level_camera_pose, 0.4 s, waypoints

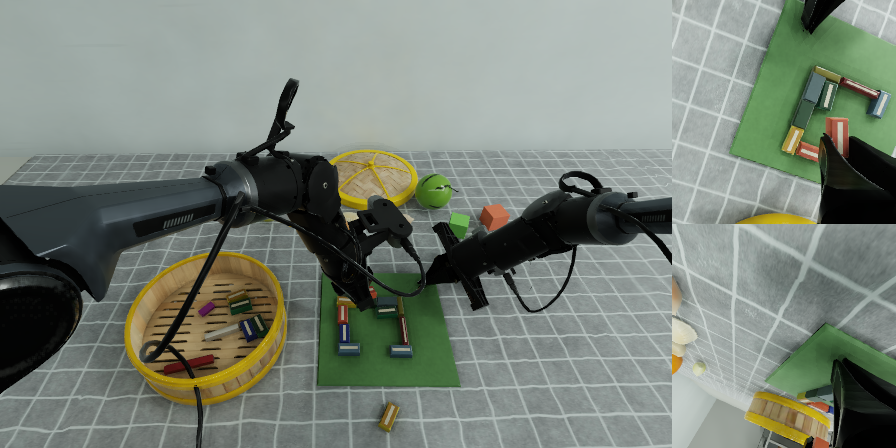R 153 488 380, -60 79 9, 31 34 -89, 0. L 34 432 322, 29 95 6, 34 -4 -94, 15. Camera 507, 0 68 73, 100 0 0
R538622345440579509531534411000 L508608331529595506534496406015

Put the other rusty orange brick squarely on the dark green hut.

R538622345440580509532533411000 L514611331536593505517499401009
